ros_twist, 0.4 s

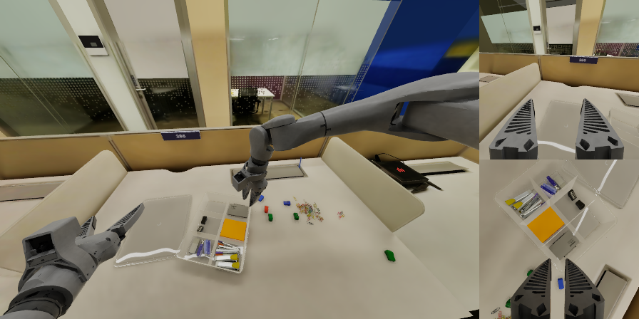R 420 -14 104, 2 11 -99, 80 60 8, 35. L 285 411 234, 86 32 -39, 35 -94 0, 119. Base. Camera 56 27 631, 78 0 -62, 0 -100 0

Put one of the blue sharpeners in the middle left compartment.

right_twist: {linear: {x: 0.031, y: -0.133, z: 0.001}, angular: {x: -0.06, y: 0.06, z: -0.50}}
right_gripper: {position: 0.036}
left_twist: {linear: {x: 0.000, y: 0.000, z: 0.000}, angular: {x: 0.00, y: 0.00, z: 0.00}}
left_gripper: {position: 0.119}
cmd_vel: {linear: {x: 0.000, y: 0.000}, angular: {z: 0.000}}
